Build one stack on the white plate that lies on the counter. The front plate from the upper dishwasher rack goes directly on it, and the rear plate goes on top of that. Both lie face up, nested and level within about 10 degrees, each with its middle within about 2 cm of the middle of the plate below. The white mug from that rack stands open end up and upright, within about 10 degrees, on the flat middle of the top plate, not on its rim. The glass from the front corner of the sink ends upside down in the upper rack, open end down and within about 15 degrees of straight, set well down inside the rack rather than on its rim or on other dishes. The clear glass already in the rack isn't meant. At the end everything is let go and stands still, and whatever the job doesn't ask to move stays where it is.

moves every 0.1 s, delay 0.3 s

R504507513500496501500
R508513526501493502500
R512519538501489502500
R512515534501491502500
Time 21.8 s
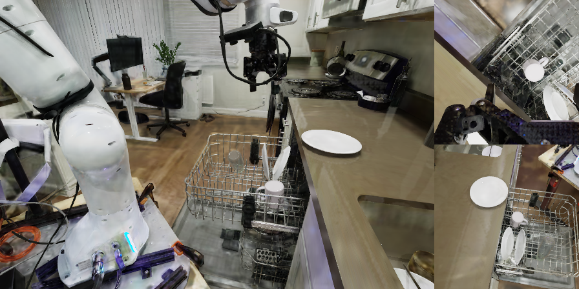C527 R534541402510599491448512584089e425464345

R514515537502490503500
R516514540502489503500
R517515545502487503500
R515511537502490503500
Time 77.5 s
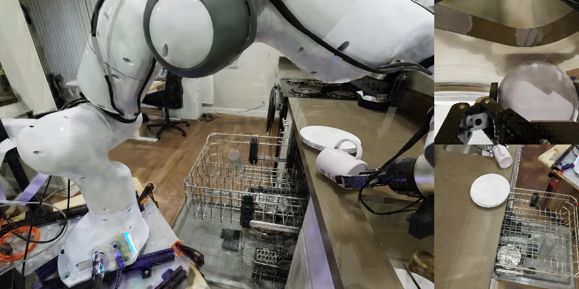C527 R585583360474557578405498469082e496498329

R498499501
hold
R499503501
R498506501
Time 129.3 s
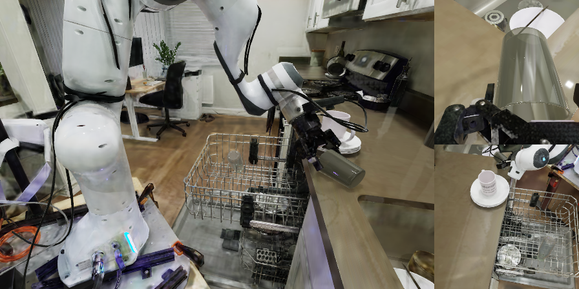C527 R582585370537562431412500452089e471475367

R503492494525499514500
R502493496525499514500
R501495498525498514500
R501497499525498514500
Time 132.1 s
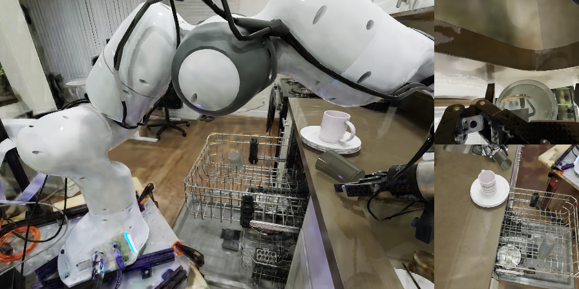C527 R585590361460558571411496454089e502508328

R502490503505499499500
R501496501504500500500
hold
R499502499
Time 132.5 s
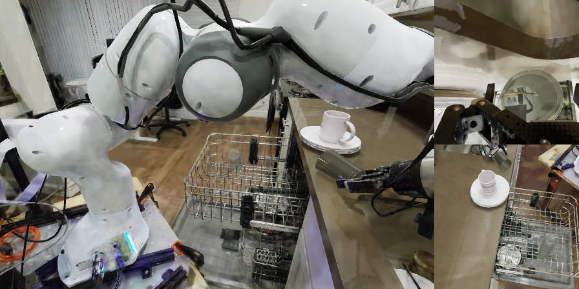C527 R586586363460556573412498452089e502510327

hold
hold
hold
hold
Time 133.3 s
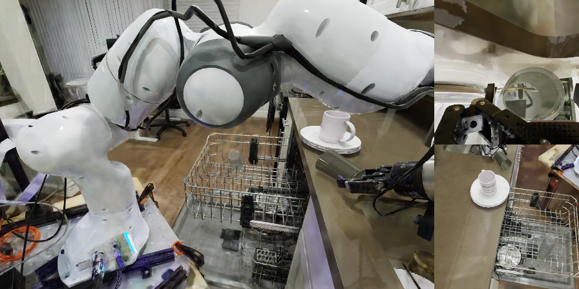C527 R586586363460553574412500453089e503511326

R499500500499500500460
R499500500499500500460
R499500500499500500460
R499500500499500500460
R499500500499500500460
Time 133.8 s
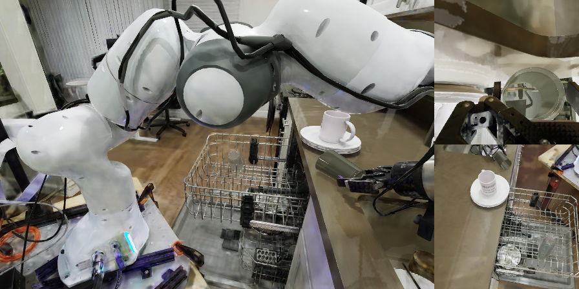C527 R586586363460553574412500453067e503511326

R499500500499500500460
R499500500499500500460
hold
hold
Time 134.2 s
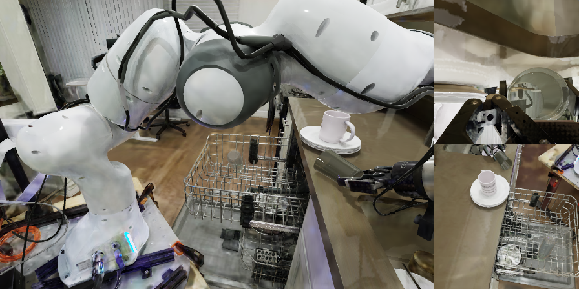C527 R586586363460553574412500453065e503511327

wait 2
R495482506492500496490
R491465512485500492490
R482462522479500489490
R472464530476500488490
R469477526480500491490
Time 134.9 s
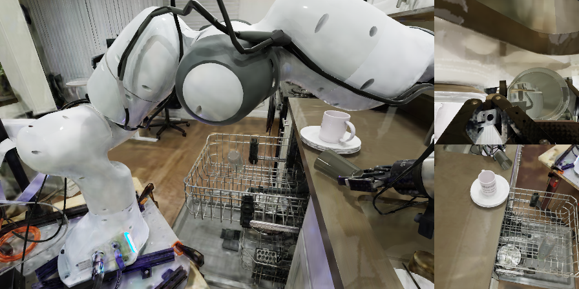C527 R586584363461558572412500453065e500505329

R463490527481500492490
R462501525482501492490
R466506522484502492490
R465504525483502492490
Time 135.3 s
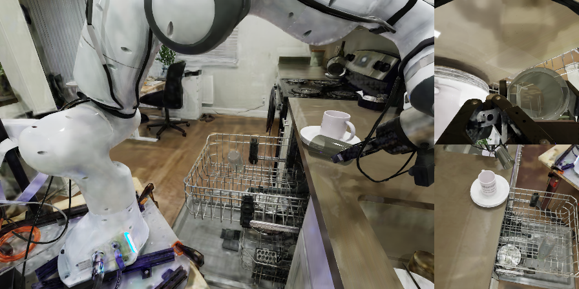C527 R581573373468575557413501451065e489488338

R465501528482502491490
R469499526483502491490
R468498529482501490490
R468498530481501489490
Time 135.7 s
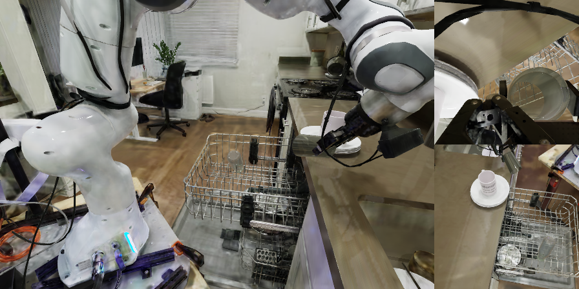C527 R572575381475586544413499451065e476477346

R472499527483501490490
R473502530483501490490
R474504531482502489490
R480505526484502490490
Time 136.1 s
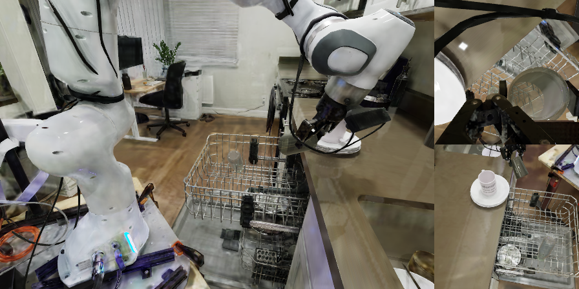C527 R563575390483595528413499451065e464470352

R481509529483501489490
R483512531482501488490
R488511527485501490490
R490516531485501490490
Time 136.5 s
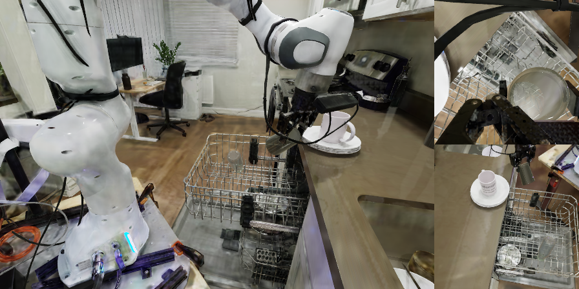C527 R555576399492599510413498451065e455467356

R492520532485501489490
R496520529486501490490
R498526533487501490490
R501532535486501490490
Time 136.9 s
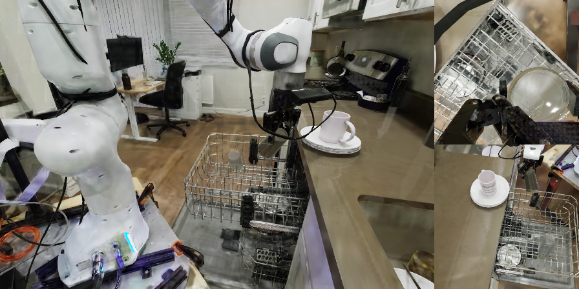C527 R550581405502600492412497452065e453467359

R503535535487501490490
R504539539487501491490
R506539541487501491490
R509538541486501491490
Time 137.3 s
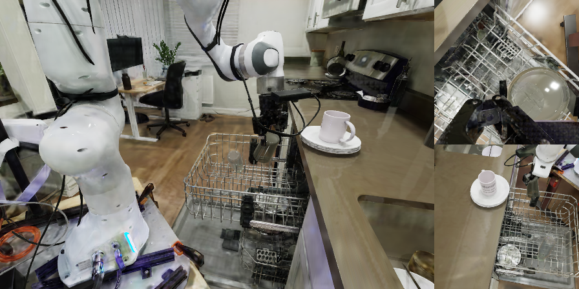C527 R546589412512596475412498452065e456468363

R509539540486501492490
R510541540486502492490
R510541538487502492490
R510544534489502493490
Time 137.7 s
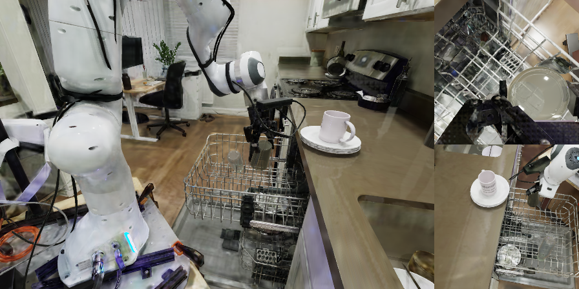C527 R544600420521590462413499451065e465473370

R510545530491502494490
R510543526493502495490
R511531521495502496490
R511527518497502497490
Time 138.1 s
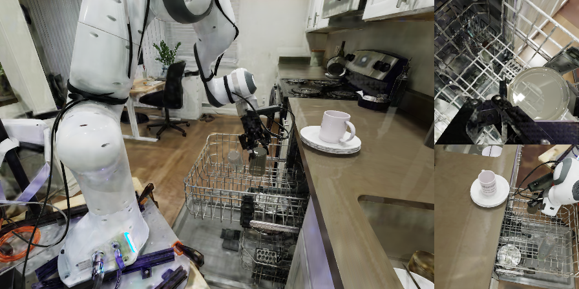C527 R543612427526583451413499451065e474481379

R510522515499502498490
R509520513
R508519513
R507518513
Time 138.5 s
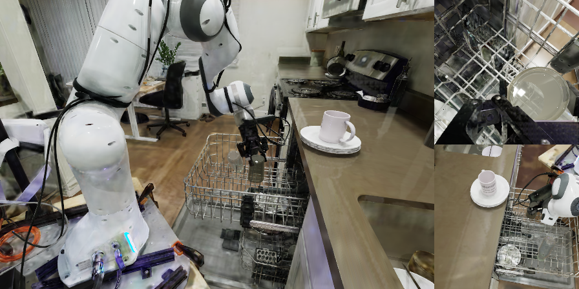C527 R543621430527581448413498451065e479488385

R507517514
R507516514
R507515514
R507515514
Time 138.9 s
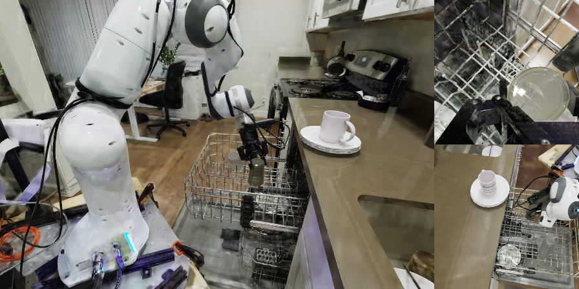C527 R543625430527580447412498452065e480491387

R507514514
R507512514
R507510514
R507508514
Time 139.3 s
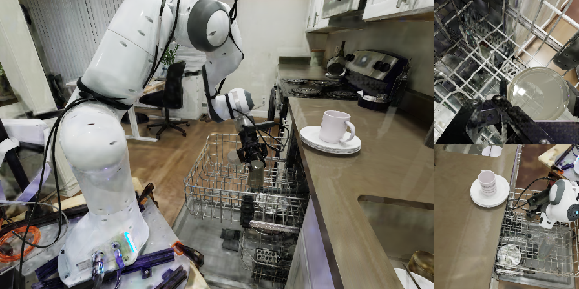C527 R543627430527580447412498452065e481492388

R507507513
R506506511
R504505508
R502503504
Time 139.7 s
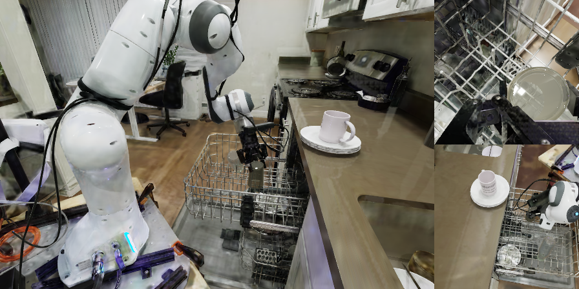C527 R544628432527580447412499452065e482494389

hold
hold
R499498498
R499497498
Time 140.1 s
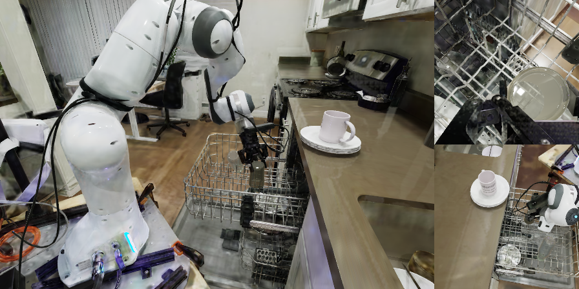C527 R545630434528581448412500453065e483496390

R499497498
R499497498
R499497498
R499497498
R499498498
R499498498
R499498498
R499498498
R499498498
R498498498
R498499498
R498500498
R498500499
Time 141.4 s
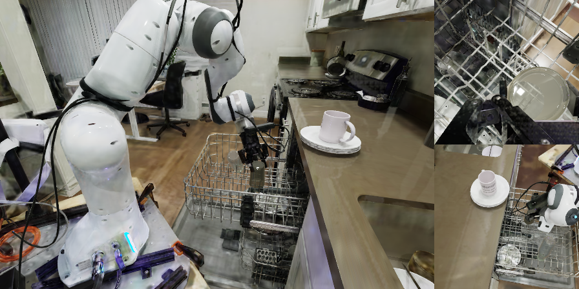C527 R545630434528580448412500453065e483496390

hold
hold
hold
hold
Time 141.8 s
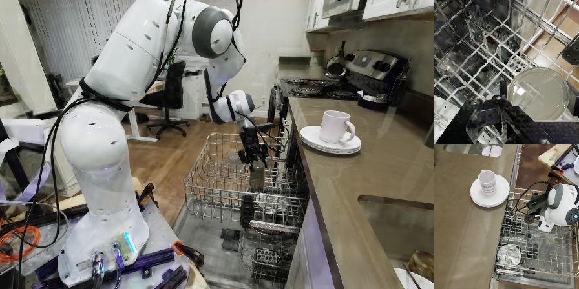C527 R545629434528580447412500453065e483496390

hold
R500503500
R501506500
R501508500
R502511501
R502513502
R503515503
R504517503
R504518504
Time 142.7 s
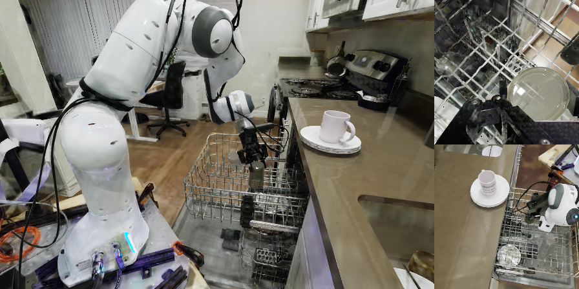C527 R544630433528580447412499452065e483496390

R505518505
R505519506
R505519507
R506519508
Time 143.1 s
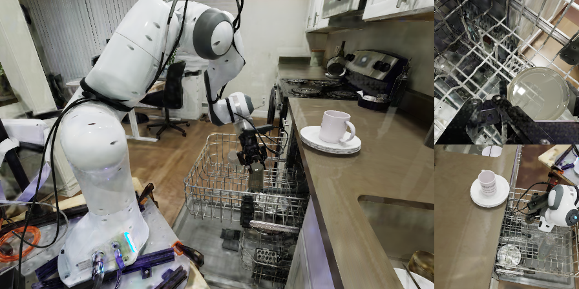C527 R543632433527580446412498452065e484497390

R505519509
R505520510
R505519510
R505520510
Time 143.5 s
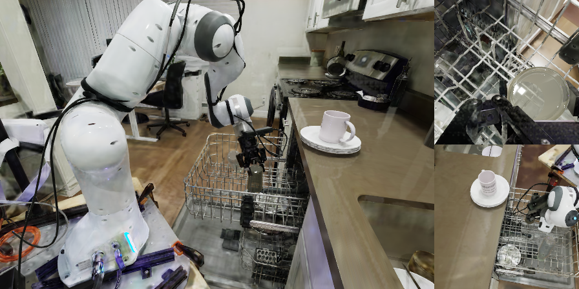C527 R543634432527580446412498452065e484498391

R505520511
R505519511
R505519511
R505520511
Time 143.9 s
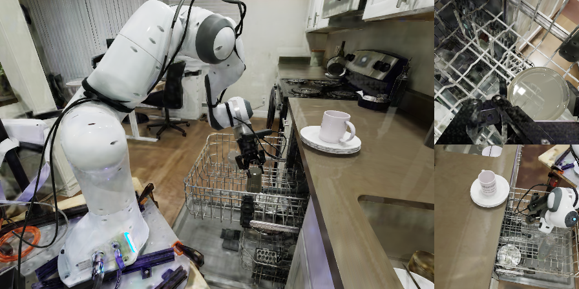C527 R542637432527580446412498453065e485499391

R505519511
R505520511
R505520511
R505519510
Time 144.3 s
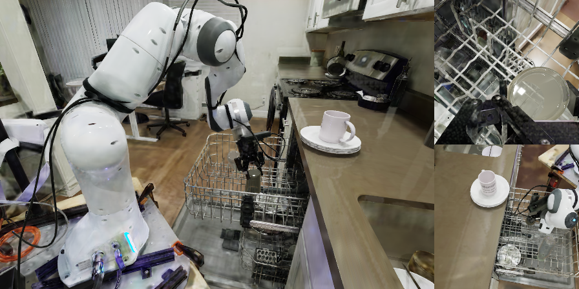C527 R541639432527580446412498453065e486500392

R505520510
R505520510
R505520510
R504520510
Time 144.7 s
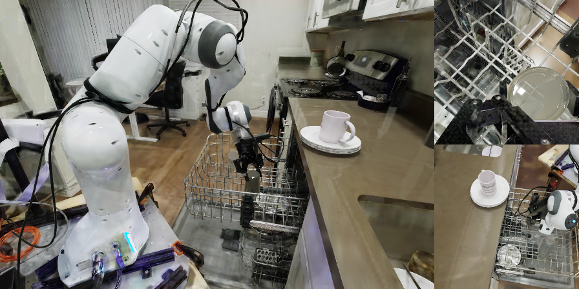C527 R540642432527580446412498453065e486502393

R504520510
R504519510
R505520511
R505520511
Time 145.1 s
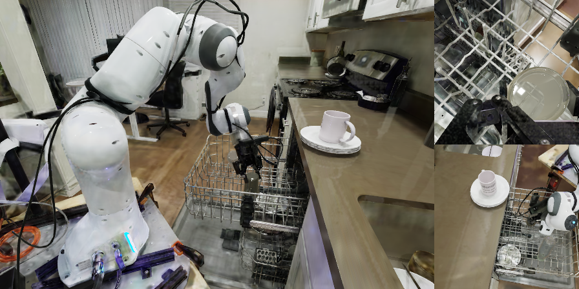C527 R539644433527580446412498453065e486503394

R505520510
R505521510
R506521509
R506520509
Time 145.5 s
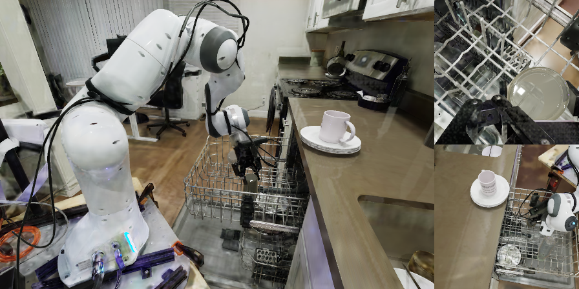C527 R538646433527580446412498453065e487505395

R506521509
R507521509
R507521509
R507521509
